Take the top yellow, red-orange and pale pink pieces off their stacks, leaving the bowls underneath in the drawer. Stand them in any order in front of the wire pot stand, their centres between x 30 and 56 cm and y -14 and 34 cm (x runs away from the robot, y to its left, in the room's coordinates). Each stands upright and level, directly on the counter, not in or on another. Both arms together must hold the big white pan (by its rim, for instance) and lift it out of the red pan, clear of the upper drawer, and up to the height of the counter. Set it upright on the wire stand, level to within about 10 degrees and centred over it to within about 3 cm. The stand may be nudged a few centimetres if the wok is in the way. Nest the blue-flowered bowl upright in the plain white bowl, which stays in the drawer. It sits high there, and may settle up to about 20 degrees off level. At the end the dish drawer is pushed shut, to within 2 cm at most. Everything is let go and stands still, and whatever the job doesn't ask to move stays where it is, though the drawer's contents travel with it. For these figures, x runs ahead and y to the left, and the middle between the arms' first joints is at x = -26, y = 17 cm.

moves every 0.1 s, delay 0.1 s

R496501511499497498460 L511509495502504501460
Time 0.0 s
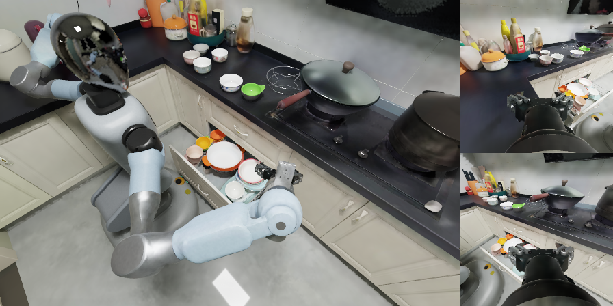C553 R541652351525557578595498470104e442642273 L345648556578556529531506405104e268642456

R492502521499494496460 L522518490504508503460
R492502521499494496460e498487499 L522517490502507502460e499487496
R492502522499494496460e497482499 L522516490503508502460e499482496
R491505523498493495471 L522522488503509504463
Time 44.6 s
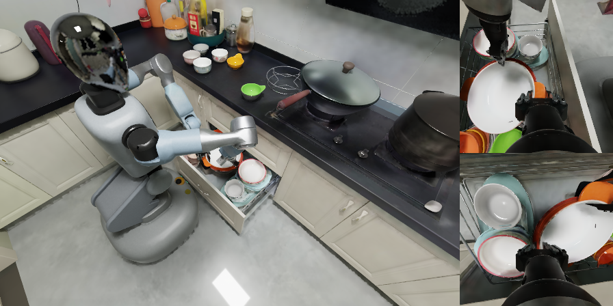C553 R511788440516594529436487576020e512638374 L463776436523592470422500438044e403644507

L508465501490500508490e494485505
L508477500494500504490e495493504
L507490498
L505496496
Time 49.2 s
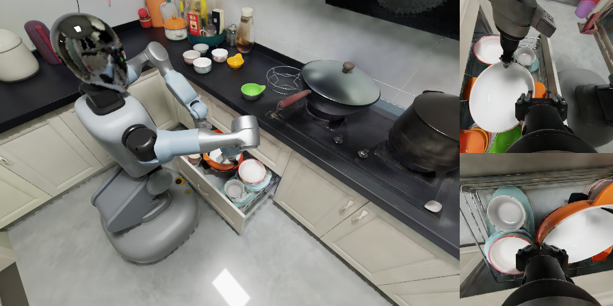C553 R508780435512595528437485577009e513631367 L463756432511591460422483440043e402632508

R502497503 L503500503
R502497503 L503500502
R502497503 L503500502
R502498503 L503500502
R501498502 L502501502
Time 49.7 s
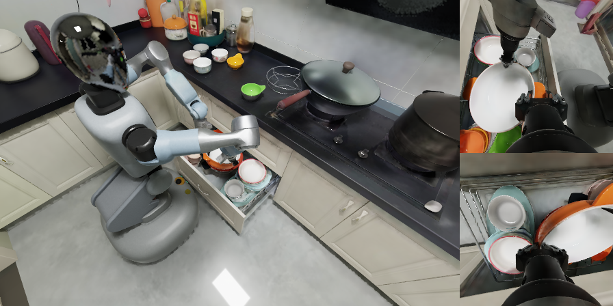C553 R508780435512595528437486577009e513630366 L464756432512591460422483440043e402631508

R501498502 L502501502
R500499502 L501501502
R500499502 L501501501
R500499502
R500499502
R500499502
R500499502
R499499502
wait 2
R495488496499500501492 L496488497499500501490
R490477491498500502492 L492476492498500502490
R485466481496499502492 L487465482495499502490
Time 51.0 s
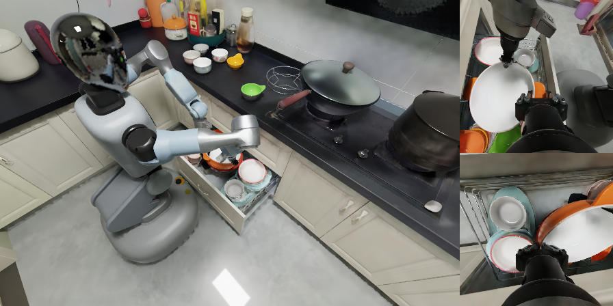C553 R508776433511596526438486577009e512626364 L463752431511590459422482440043e401628508

R482461472493499501492 L484461474493499501490
R479458467492498502492 L481457470492499501490e487475503
R479457467492498502492 L481456470492499501490e488471500
R479452474493498501492 L481453477493499501490
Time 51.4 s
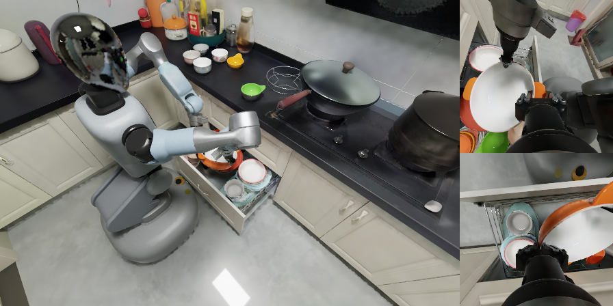C553 R501760420509598515436494577009e510615354 L456735419510585449424474440043e395619510

R479450481495498501492e489476466 L481450483494499501490
R480448493e488480466 L483448493e476458497
R481447500 L483448499e474450491
R483446507501499501492 L485448505
